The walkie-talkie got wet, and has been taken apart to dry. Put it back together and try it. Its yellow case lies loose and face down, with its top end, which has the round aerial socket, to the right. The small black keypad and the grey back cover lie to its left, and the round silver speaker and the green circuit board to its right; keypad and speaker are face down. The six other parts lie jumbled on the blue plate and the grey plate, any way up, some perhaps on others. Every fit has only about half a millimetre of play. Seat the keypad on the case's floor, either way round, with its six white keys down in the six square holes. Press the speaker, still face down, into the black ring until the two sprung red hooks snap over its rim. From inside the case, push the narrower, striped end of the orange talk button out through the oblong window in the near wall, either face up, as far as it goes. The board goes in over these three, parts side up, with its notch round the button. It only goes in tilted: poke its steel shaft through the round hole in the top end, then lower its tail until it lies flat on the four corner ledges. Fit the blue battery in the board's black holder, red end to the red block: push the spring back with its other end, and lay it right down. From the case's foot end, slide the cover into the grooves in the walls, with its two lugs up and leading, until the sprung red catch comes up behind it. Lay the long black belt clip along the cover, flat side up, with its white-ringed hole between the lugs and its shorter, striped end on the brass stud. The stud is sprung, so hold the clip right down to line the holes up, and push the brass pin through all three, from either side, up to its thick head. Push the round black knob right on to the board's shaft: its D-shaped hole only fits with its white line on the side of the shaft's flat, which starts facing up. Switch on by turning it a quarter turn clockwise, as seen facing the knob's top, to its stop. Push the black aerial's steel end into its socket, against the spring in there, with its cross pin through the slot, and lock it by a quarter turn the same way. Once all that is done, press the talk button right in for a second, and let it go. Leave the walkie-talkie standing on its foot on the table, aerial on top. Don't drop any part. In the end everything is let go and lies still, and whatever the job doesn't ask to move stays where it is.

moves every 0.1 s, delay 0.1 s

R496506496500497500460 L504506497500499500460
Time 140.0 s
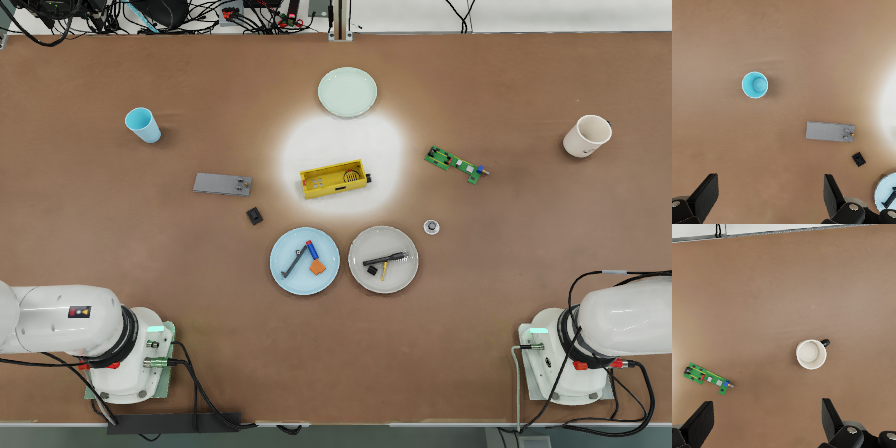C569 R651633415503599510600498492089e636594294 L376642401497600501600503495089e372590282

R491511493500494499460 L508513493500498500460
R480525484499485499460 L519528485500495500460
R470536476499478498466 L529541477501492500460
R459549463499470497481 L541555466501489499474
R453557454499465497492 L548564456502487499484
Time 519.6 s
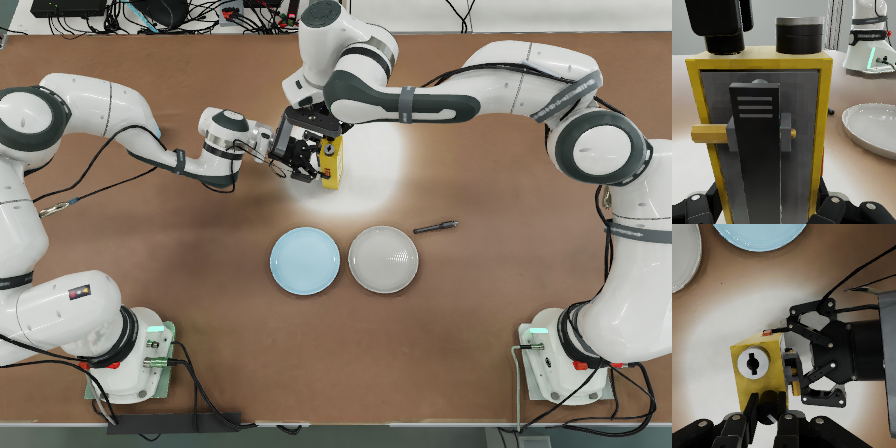C569 R492714388501600497409502541020e597638335 L496744383593531478477501403071e358649348

R502508497499528501490 L498516478499502503490
R502508497499527501490e500488493 L499516478499502503490
R502508497499527501490e499488493 L499516478499502503490
R502508497499527500490 L499516478499502503490
R502508497499527500490 L499516478499502503490
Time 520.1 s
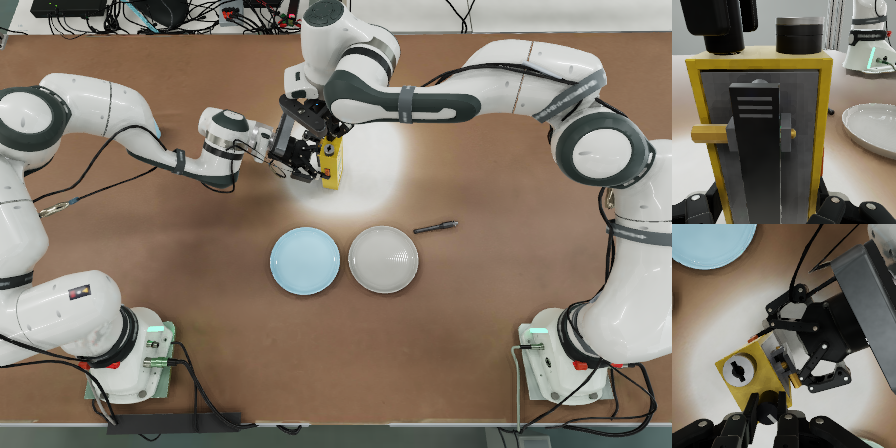C569 R492714389499600497428501569020e597636333 L496744383593531478477501403071e358649348

R502508497499527501490 L499516478499502503490
R501508497499528501490 L499516478499502503490
R501508497499523501490 L499516478499502503490
R501508497499519501490 L499516478499502503490
R502508497499515501490 L499516478499502503490
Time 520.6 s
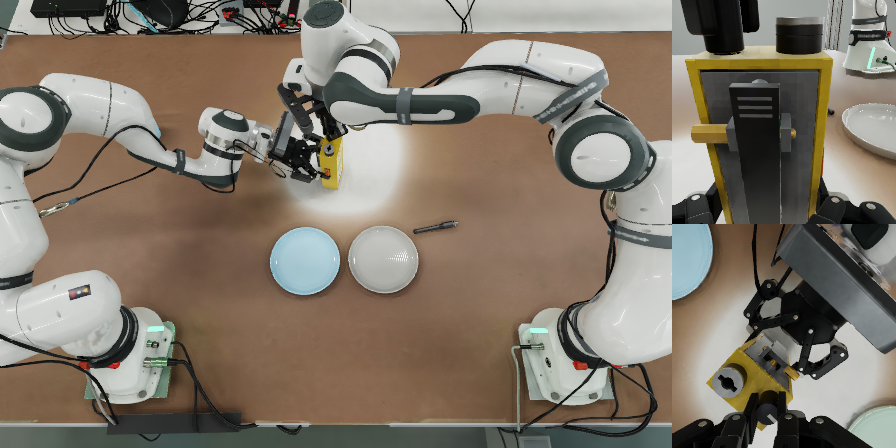C569 R492714389499600499453501588020e597634332 L496744383593531478477501403071e358649348

R502508496499514502490 L499516478499502503490
R502508496499513502490 L499516478499502503490
R502508496498513502490 L499516478499502503490
R502508496498514502490 L499516478499502503490
R502508496498514502490 L499516478499502503490
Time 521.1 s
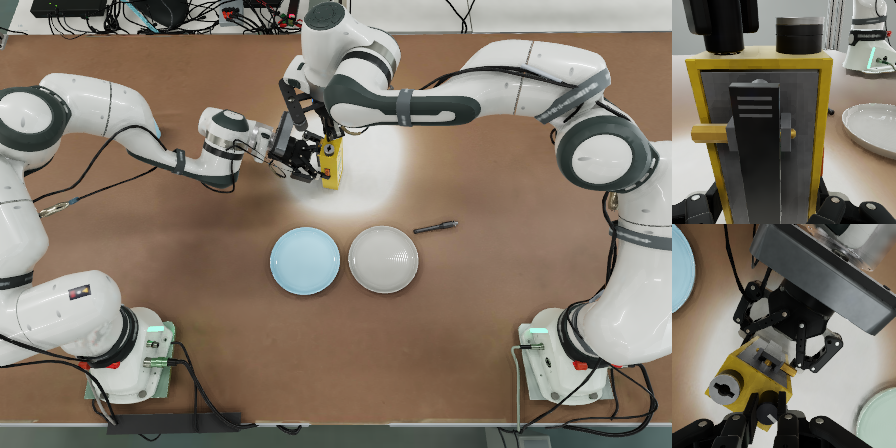C569 R492714389498600500467500594020e597633332 L496744383593531478477501403071e358649348

R502508496498514501490 L499516478499502503490
R500500500500500500490 L499516478499502503490
R500500500500500500490 L499516478499502503490
R500499500 L499516478499501503490
R501498500 L499516478499501503490
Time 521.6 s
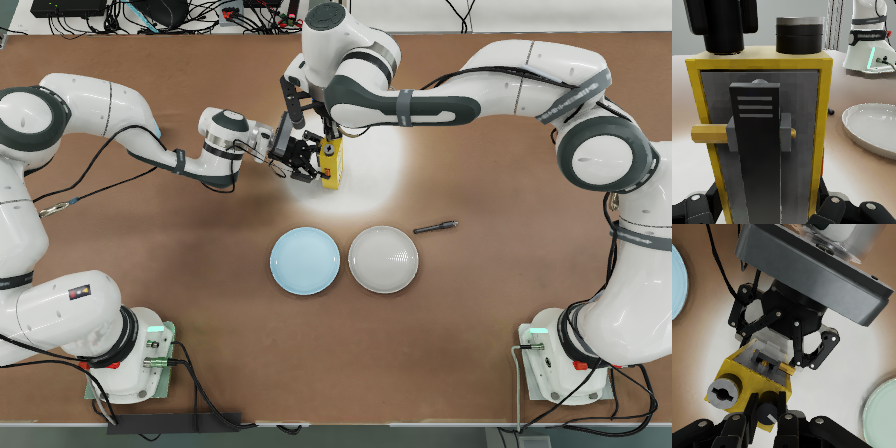C569 R492714389498600500472499596020e597633331 L496744383593531478477501403071e358649348

L499516478499501503490
L499516478499501503490
R501499500 L499516478499501503490
R502500499 L499516478499501503490
R502501499 L499516478499501503490
R503502499 L499516478499501503490
R503503499 L499516478499501503490
R503504498 L499516478499501503490
R504505498 L499516478499501503490
R504506498 L499516478499501503490
R504506498 L499516478499501503490
R504506498 L499516478499501503490
R504506498 L499516478499501503490
R504506498 L499516478499501503490
R504506498 L499516478499501503490
R504506498 L499516478499501503490
R504506498 L499516478499501503490
R504506498 L499516478499501503490
R503502498499500500514 L499516478499501503490
R502498498499500500514 L499516478499501503490
R501497498500500500514 L499516478499501503490
R501496498499500500510 L499516478499501503490
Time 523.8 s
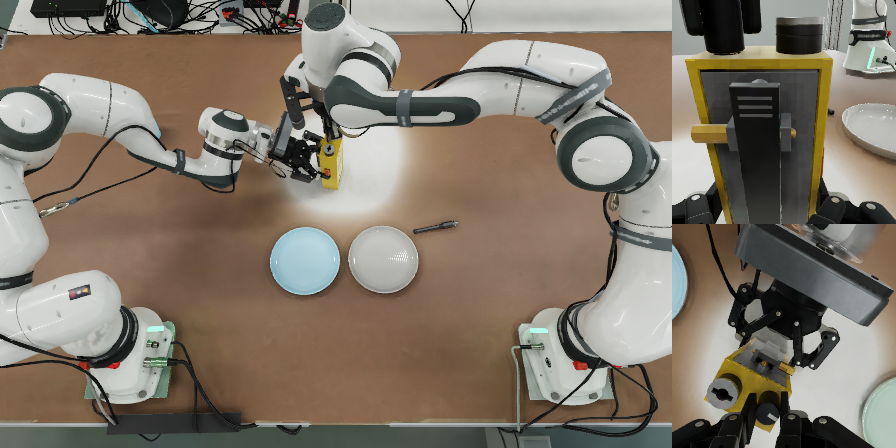C569 R492715389498600501472499596034e597633331 L496744383593531478477502403071e358649348

R501490496 L498516479499501503490
R500484496 L498516479499501503490
R503476494 L498516479499501503490
R506468493499500499500 L498516479499501503490
R519469484500500495500 L498516479499501503490
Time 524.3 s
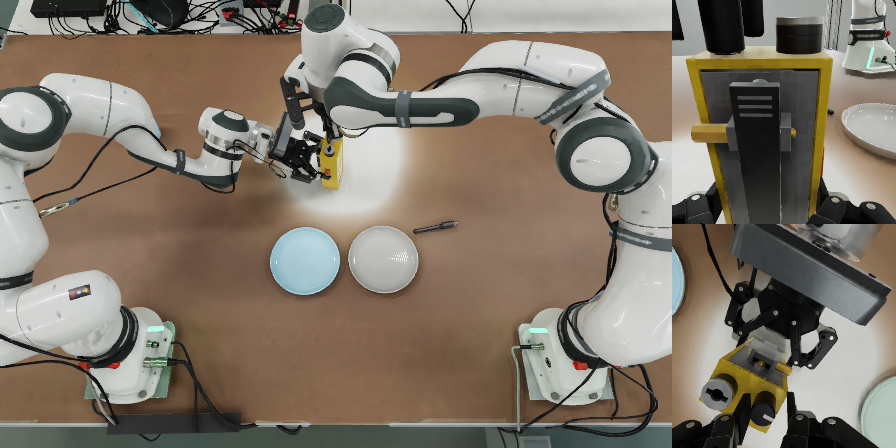C569 R492714389499600501472498596034e597631330 L496744383593531478477502403071e358649348

R532472476500501491500 L498516479499501503490
R551490463502501485500 L498516479499501503490
R567507452503503480500 L498516479499501503490
R582520446504503476500 L498516479499501503490
R595529442505504473500 L498516480499501503490
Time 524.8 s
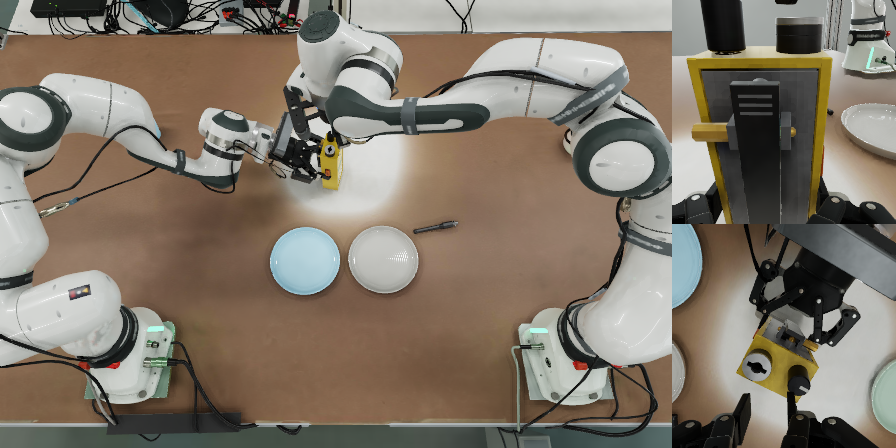C569 R506714376518598504473501596034e600623325 L496744382593531478476501403071e358649348

R600527444507504471500 L498516480499501503490
R602519448509504471500 L498516480499501503490
R600512452510503472500 L498516480499501503490
R597509455511502473500e509464459 L498516480499501503490
R591517460511502475500e504473467 L498516480499501503490
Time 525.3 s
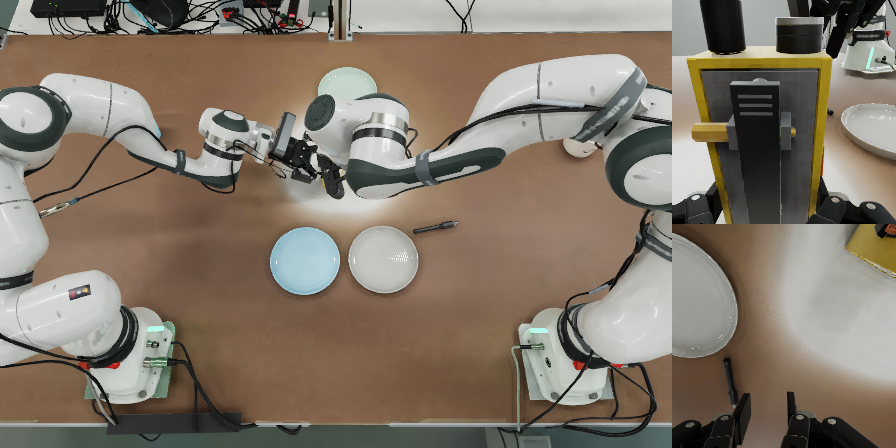C569 R537727354550586508476505597034e603615319 L496744382593531478476501403071e358649348

R585525464510502476500 L498516480499501503490
R571531472509502481500 L498516480499501503490
R559534479507501484500 L498516480499501503490
R543525489505501489500 L498516480499501503490
R530518496504502493500 L498516480499501503490
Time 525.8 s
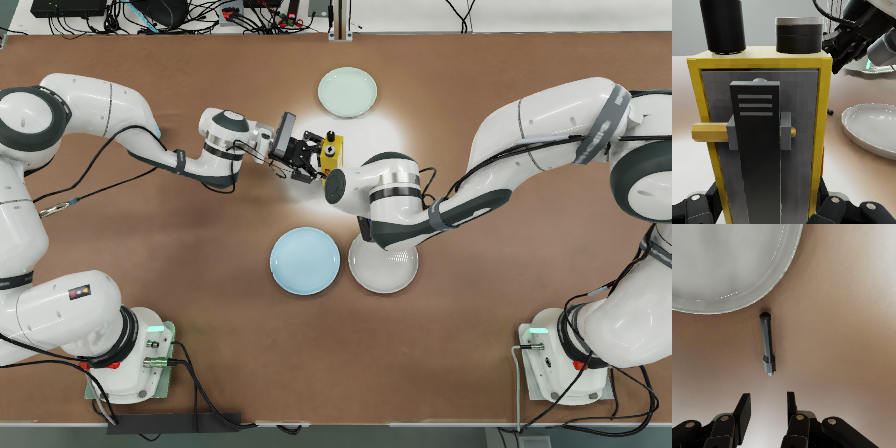C569 R558740343567573514477502597034e602613316 L496744382593531478476501403071e358649348

R517508501503502497500 L498516480499501503490
R510501504502502499500 L498516480499501503490
R506497505 L498516480499501503490
R505496504 L498516480499501503490
R505495504 L498516480499501503490
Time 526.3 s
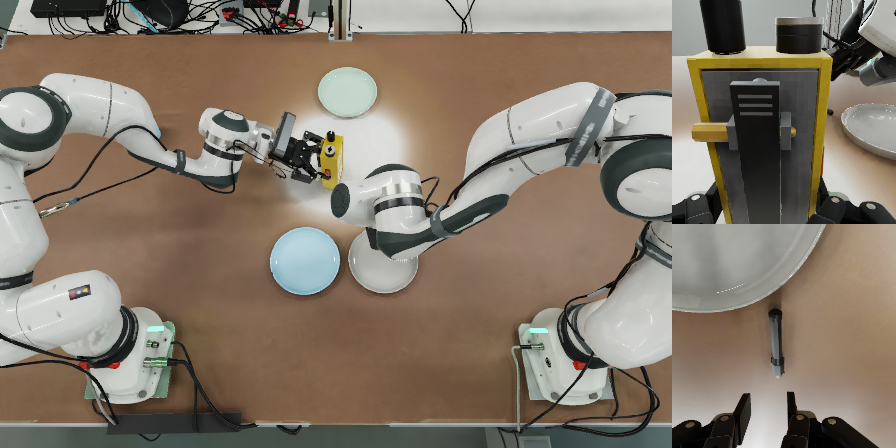C569 R561743342569571514478502597034e601614317 L496744382593531478476501403071e358649348

R505495504 L498516480499501503490
R505495504 L498516480499501503490
R504495503 L498516480499501503490
R503495502 L498516480499501503490
R502495500 L498516480499501503490
R501496499 L498516480499501503490
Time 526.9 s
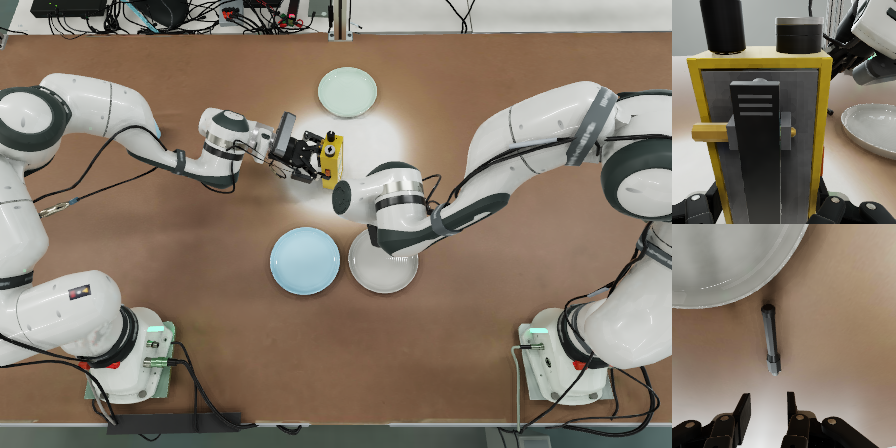C569 R562742344569571514479501598034e601614317 L496744382593531478476501403071e358649348

R501498497 L498516480499501503490
R501500497 L498516480499501503490
R501501497 L498516480499501503490
R501501498 L498516480499501503490
R500501498 L498516480499501503490
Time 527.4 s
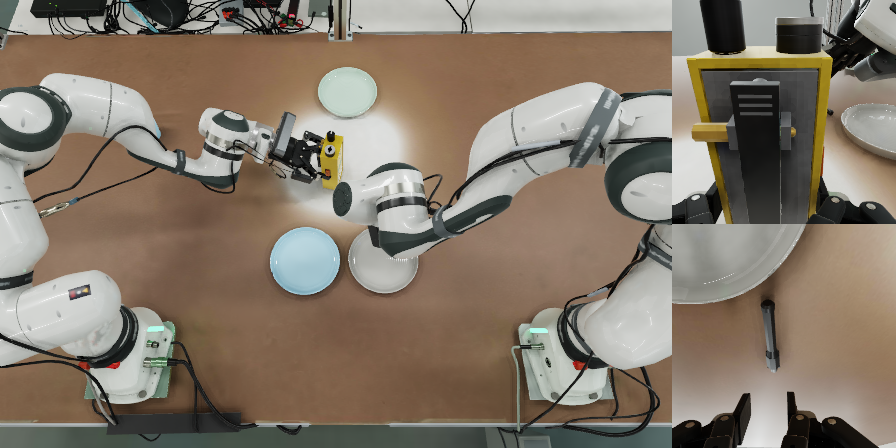C569 R562742343569571516478500598034e601613315 L496744382593531478476501403071e358649348

L498516480499501503490
L498516480499501503490
R499500498 L498516480499501503490
R499500498 L498516480499501503490
L498516480499501503490
L498516480499501503490
L498516480499501503490
L498516480499501503490
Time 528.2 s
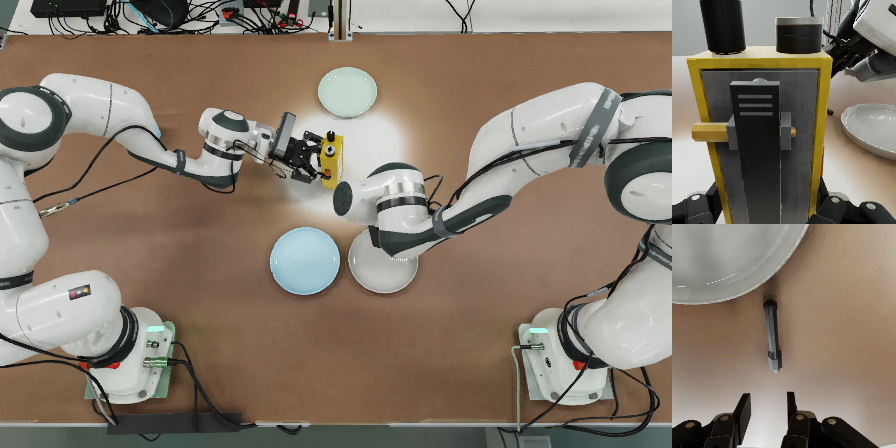C569 R562742343569571515479500598034e601613316 L496744382593531478476501403071e358649348

L498516480499501503490
R498504501 L498516480499501503490
R497508502 L498516480499501503490
R497513502 L498516480499501503490
R498518502 L498516480499501503490
R500523502 L498516480499501503490
R502528502 L498516480499501503490
R506529504 L498516480499501503490
R509529506 L498516480499501503490
